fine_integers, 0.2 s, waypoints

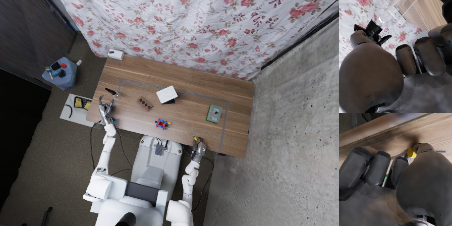R 392 -304 10, 48 36 -80, -65 76 -5, 13, tips -24 -159 231, -23 -179 231, 0 -139 141, 17 -145 132, 34 -150 121. L 531 502 132, 96 -20 -20, 19 98 -8, 83, tips -53 123 235, -54 223 233, -8 139 139, 10 147 132, 30 150 125. Camera 310 -83 1305, 19 5 -98, 25 -97 0
39163,-30440,968,-8945,23498,2293,1281,-2387,-15870,23109,-2265,-17931,23077,-32,-13894,14142,1741,-14459,13162,3402,-14978,12117,53149,50150,13248,1079,17703,-2103,8338,-5307,12318,23549,-5401,22254,23283,-842,13914,13931,987,14668,13249,3012,14965,12488

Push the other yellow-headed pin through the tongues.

38670,-28502,4968,-9569,23746,3429,0,-2387,-15870,23110,-2265,-17931,23077,-34,-13897,14137,1741,-14460,13162,3402,-14978,12117,53131,50135,13205,1103,17715,-2098,8585,-5294,12351,23556,-5370,22179,23303,-839,13908,13940,987,14668,13249,3011,14966,12488
